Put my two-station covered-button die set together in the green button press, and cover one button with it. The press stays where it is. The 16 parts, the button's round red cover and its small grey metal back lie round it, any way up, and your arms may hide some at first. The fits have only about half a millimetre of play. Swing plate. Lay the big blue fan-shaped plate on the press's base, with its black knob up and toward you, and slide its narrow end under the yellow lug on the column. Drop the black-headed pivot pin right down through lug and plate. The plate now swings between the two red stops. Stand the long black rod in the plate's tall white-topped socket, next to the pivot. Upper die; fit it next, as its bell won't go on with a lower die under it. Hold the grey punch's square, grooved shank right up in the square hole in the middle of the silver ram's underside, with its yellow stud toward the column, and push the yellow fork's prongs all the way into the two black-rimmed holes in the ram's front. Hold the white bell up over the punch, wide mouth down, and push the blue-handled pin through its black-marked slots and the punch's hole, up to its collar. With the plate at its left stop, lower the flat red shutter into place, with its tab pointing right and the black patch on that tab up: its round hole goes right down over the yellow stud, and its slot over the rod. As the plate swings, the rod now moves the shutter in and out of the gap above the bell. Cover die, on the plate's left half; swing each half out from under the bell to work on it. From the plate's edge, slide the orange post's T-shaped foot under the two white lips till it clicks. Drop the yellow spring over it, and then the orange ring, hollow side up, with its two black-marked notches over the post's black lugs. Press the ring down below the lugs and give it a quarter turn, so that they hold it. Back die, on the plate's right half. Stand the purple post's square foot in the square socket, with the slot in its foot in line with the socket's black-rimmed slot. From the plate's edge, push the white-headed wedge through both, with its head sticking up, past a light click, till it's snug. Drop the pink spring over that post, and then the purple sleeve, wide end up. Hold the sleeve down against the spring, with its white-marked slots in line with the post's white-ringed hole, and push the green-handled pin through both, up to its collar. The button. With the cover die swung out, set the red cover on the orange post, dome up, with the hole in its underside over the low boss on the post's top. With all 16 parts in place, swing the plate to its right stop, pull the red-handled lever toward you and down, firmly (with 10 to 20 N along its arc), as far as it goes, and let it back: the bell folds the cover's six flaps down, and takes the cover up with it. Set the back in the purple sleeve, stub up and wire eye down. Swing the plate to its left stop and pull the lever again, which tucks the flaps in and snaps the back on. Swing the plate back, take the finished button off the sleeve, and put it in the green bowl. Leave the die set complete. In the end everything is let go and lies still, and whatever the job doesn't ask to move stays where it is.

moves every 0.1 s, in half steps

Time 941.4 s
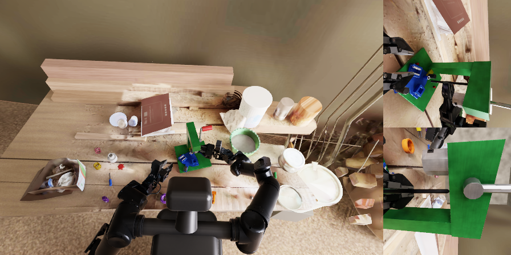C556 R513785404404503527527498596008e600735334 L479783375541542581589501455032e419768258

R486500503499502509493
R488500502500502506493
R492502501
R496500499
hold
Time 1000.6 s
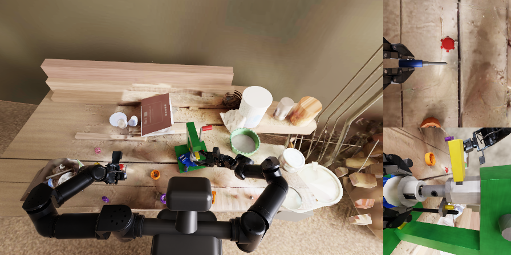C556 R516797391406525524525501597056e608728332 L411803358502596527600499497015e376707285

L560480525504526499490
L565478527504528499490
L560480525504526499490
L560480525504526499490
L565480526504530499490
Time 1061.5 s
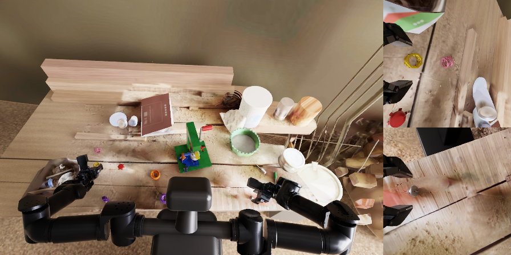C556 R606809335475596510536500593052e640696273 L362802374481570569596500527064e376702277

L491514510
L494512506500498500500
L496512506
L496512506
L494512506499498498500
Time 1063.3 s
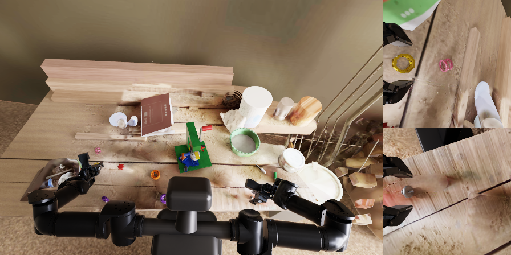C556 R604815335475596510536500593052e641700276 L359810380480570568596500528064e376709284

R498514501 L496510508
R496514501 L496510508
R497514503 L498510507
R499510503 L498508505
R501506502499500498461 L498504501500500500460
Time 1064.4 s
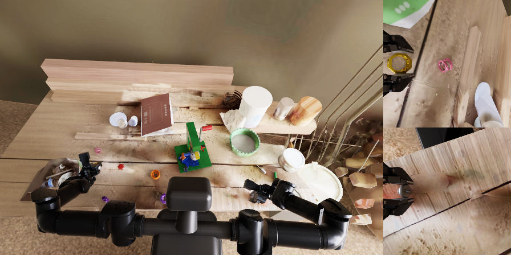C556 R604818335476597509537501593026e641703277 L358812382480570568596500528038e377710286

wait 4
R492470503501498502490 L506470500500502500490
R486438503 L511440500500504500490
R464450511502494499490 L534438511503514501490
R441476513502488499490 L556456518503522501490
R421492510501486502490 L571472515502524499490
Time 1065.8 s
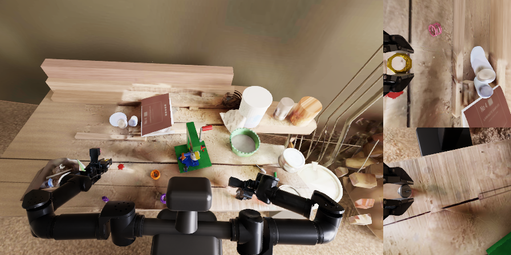C556 R581810337475597504523502597026e639710284 L380800384500571571600500500038e376705281

R445498512503490501490 L545482513503516501490
R436500511502490499490 L558484513501522502490
R417498511501486502490 L571480515502526499490
R442498510501490504490 L549484512502516499490
R444498510501492504490e482524545 L547484513502516499490
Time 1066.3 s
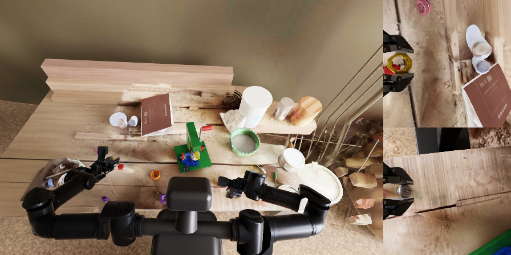C556 R566810338474597502516502599026e636720294 L393798386511571569599500484038e376705282

R437502508500490500490e476530556 L558482513502522499490
R422498513502486499490 L572480516502526499490
R445498512503490501490 L549484512503518501490
R443498508503490501490 L552482513502518499490
R437502508500490500490 L560482512502522499490
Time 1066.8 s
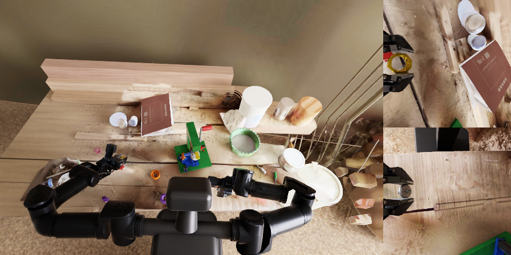C556 R552810340474597500507502600026e629728305 L407796387524571566594500466038e376706284

R421502510501486502490 L574478516504526499490
R450502508501490502490 L546484511503516501490
R472514504 L549484512503518501490
R485528505 L562482514503524501490
R484536502500498500490e483510519 L578478516502528499490
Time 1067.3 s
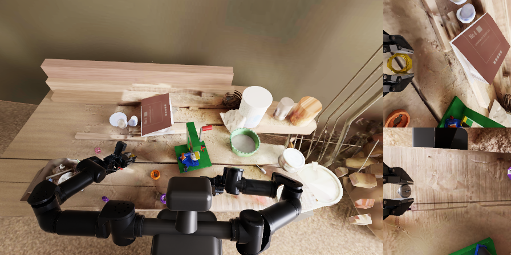C556 R541815341473596499501502600026e622734313 L424793389538571559584500446038e377709290

R490530497e488504515 L576478515502528499490
R499518503 L576478515502528499490
R501512504 L571480515502526499490
R501508502 L571480515504528499490
R501504502 L573482514502530499490
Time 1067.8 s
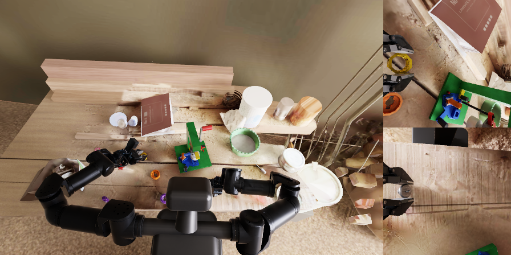C556 R541817341473596499501502600026e621734314 L441790391551571549570499428038e379713297

R500504500 L558484513502524499490
L560484514504526499490e515530531
L566486512503532501490e519536536
L552492509502524499490
L548492510502526499490
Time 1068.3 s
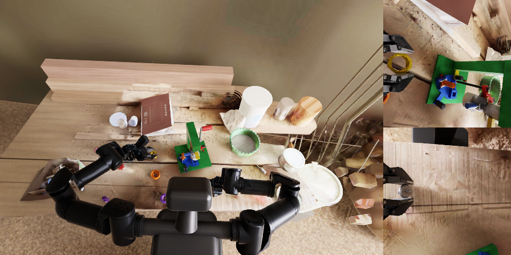C556 R541817341473596499501501600026e621734314 L455788393561571535550500413038e383719305

L557494509500534500490
L572492510502538499490
L567494510502538499490
L567494508502538499490
L567494510502538499490
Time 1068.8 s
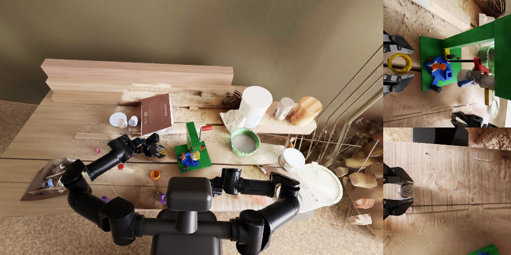C556 R541818341473596499501501600026e621734314 L473788393570571509514499401038e393725319

L567494510502540499490
L566494512502540499490
L566494512502538499490
L565494510502536499490
L541496507502522499490e541516530
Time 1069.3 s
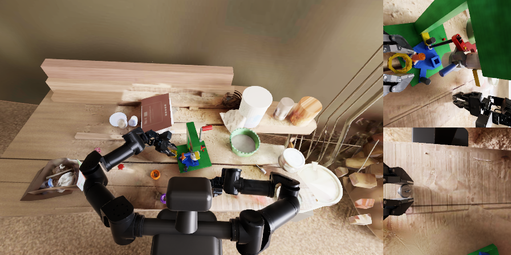C556 R541818341473596499501501600026e621734314 L488787394570570487482499402038e405729331

L532496507500518500490e539516524
L534496507500522500490
L543494508502522499490
L526496508502514499490
L519498506502512499490
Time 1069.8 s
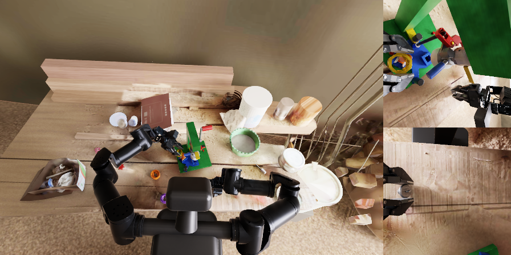C556 R541818341473596499501501600026e621734314 L495787395567570476468499405038e413731336

L517498505502512499490
L519496506502510499490
Re498492507 L515496505501508502490
Re499492509 L512496504501508502490
L512496504502508499490
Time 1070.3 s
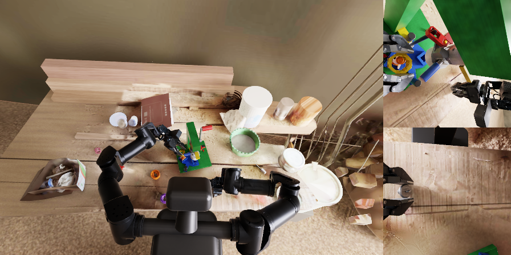C556 R541818341473596499501501600026e621734315 L499787395565570471460499408038e419731340

L512498504502506499490
L510498505500506500490
L506496504
L501496504
L499496503
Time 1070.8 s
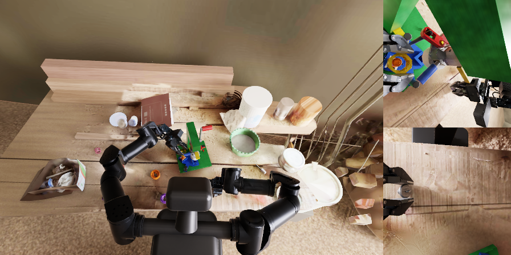C556 R541818341473596499501501600026e621733315 L501787395564570468457499410038e422732341

L499498503
L499498503
L499498503
L499498503
L499498503
L499498503
L499496503
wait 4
R500498500500500500517 L499502503
R500498500500500500517 L499506504501500497490
R504482501500500500514 L499514504
R509466501 L501520502
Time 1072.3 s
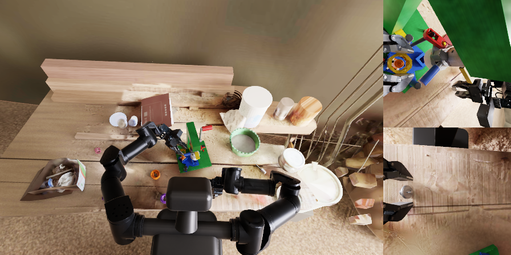C556 R542816341474596498501502600041e622732315 L500788396565570469457500410038e422732341

R510456505 L502524499
R510454505 L502526499
R506472504 L501534497
R502488506 L501536497
L501536497
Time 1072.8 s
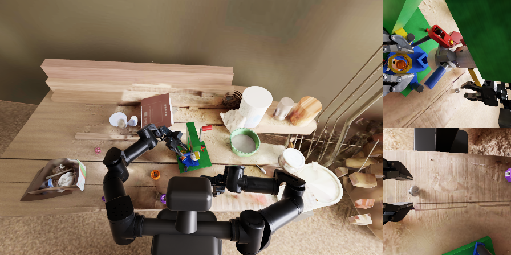C556 R543809342474596499501502600042e624729314 L501794397566569469456502410038e425734341

L499528496
L498532494
L498532494
L497536492
L497532492
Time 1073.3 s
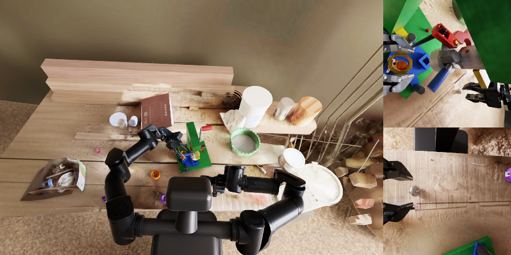C556 R543809341474596499501502600042e624729314 L501796397566569469456502410038e427736341

Re500490506 L497536492
Re500490506 L497534492
L499522496
L497520499
R502504499 L497518497
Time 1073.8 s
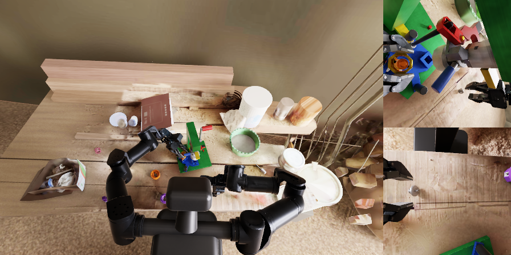C556 R543809342473596499501501600042e624728315 L501799396565569468455501411038e428737341

L497518497
L497518497
L497518497
L497518497
L497518497
L497518497
L499496498
L500476500500500500490
L502464499
L503462501
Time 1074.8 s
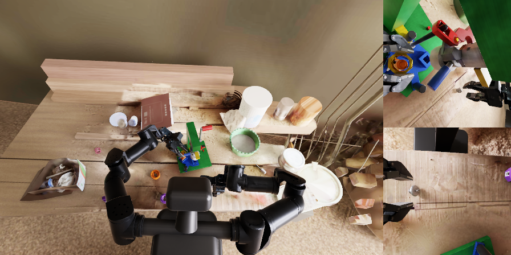C556 R543809342474596499501501600042e624728315 L501795396565569468456500410038e426735341

L502464499
L502464499
L500478500
L502490499
hold
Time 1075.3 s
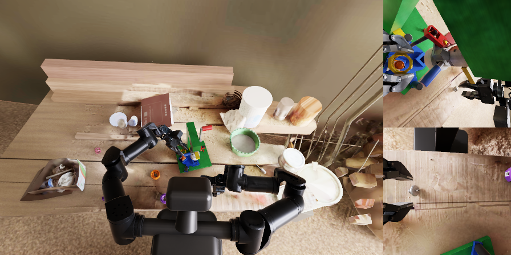C556 R543809342474596499501501600042e624728315 L501790396565569468455501410038e424733341

hold
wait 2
L500502500501506504490
L500502500504510505490
L500502500505512507490
L499504498505512507490
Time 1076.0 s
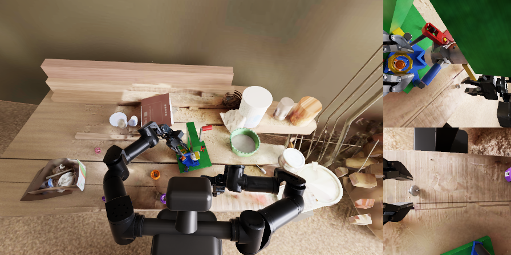C556 R543809342474596499501501600042e624728315 L501790396560572466450501414038e425732342

L500504500505514507490
L499504498505514507490
L500504500505512507490
L499504498505512507490
L499504498505512507490
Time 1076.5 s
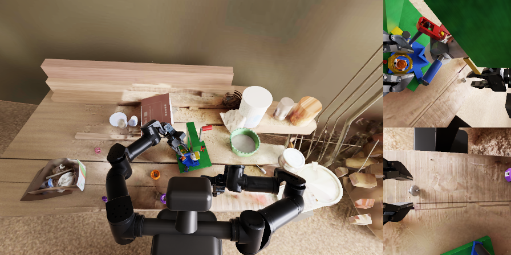C556 R543809342474596499501501600042e624728315 L500791395552577463440502420038e429731344

L500504500505514507490
L500504500505514507490
L500504500505512507490
L497504499505512507490
L499502498505512507490
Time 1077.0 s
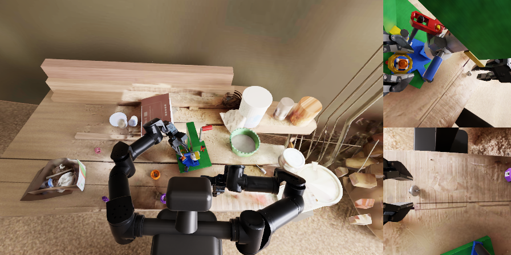C556 R543809342474596499501501600042e624728315 L500791395544581460432501427038e433730346

L500506500503508503490
L500512500
L499514498499502503490
L501516497
L502516499
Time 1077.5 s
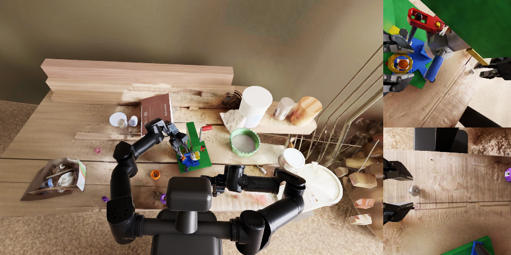C556 R543809342474596499501501600042e624728315 L500793396542582460430501429038e436730346

L499514498
L499510498
L501506497
L501504497
L501504497
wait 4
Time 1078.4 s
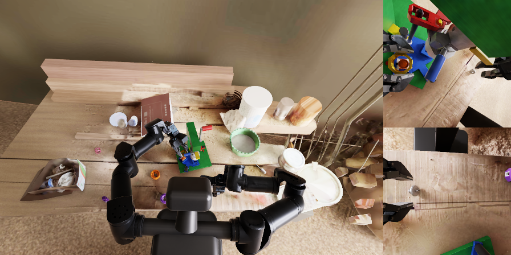C556 R543809342474596499501501600042e624728315 L500795395541582460429501429038e437731346

hold
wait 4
L500502500499498498490
L500504500
L499504498501496497490
L500504500
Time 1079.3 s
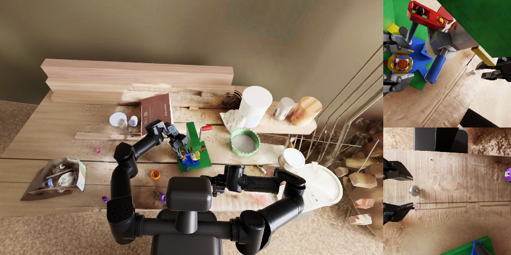C556 R543809342474596499501501600042e624728315 L500796395543581461431502428038e436731346

L499508498
L499510498
L501512497
L502508499
L502508499
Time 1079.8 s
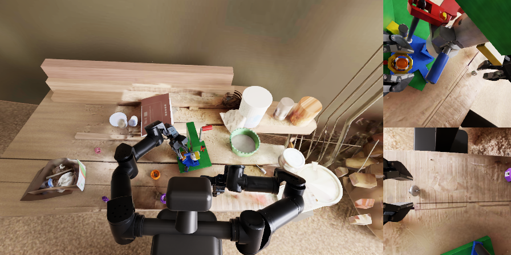C556 R543809342474596499501501600042e624728315 L500798395543581461431502428038e436732345

L502510499
L501508497
L501508497
L501510497
L501508497
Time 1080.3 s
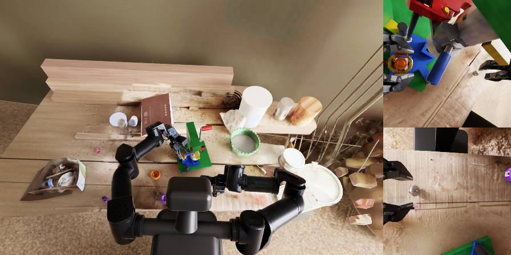C556 R543809342474596499501501600042e624728315 L501800394543581461431502428038e437733345

L500508500
L501510502
L500510500
L498510501
L498510501
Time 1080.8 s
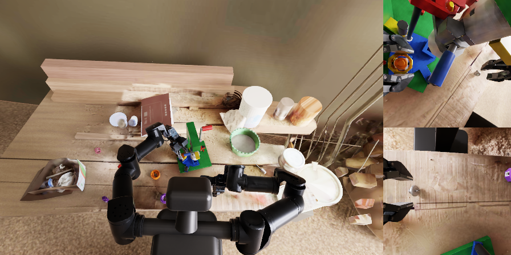C556 R543809342474596499501501600042e624728315 L501803395543581461431502428038e439734345

L498508501
hold
hold
hold
hold
